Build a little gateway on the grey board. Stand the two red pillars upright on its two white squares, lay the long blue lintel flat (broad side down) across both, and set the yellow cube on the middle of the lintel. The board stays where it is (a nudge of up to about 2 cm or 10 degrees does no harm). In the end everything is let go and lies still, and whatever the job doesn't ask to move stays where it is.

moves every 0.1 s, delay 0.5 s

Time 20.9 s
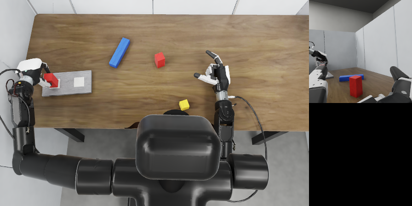C571 R546742375421462548551504586105e563760269 L380749363527596503485501599035e388720277

L501501500500500500505
hold
hold
hold
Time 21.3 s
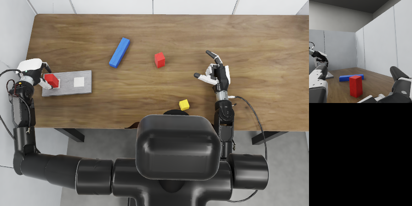C571 R546742375421462548551504586105e563760269 L381750364528596503485501599061e388720277

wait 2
L514499503501504501500
L528498506501509501500
L538497508501512502500
L540497509501513502500
L541495509501513502500
L529497506501509502500
L529497506501509502500
L534497507501511502500
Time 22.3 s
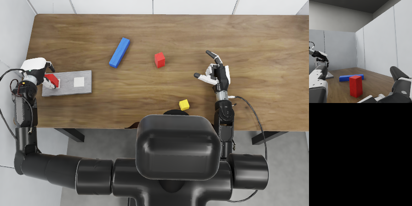C571 R546742375421462548551504586105e563760269 L388750365527596503493499600062e389721278

L540496509501513503500
L530496507500509502500
L529496507500509502500
L533496507501511502500
